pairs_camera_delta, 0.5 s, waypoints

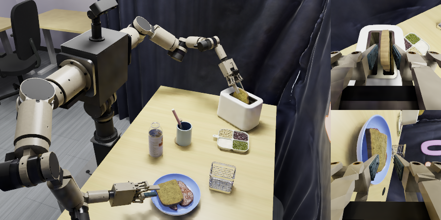R -44 332 1090, 85 7 52, 33 -85 -41, 29. L 420 -114 1510, 44 90 -5, -78 35 -51, 29. Camera 968, 0 -83 -56

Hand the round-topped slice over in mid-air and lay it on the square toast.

R: position x=+0 y=+0 z=+0 grip=+1 | L: position x=+5 y=+12 z=-1 rotation rx=+0.0 ry=+0.0 rz=+0.1 grip=-5
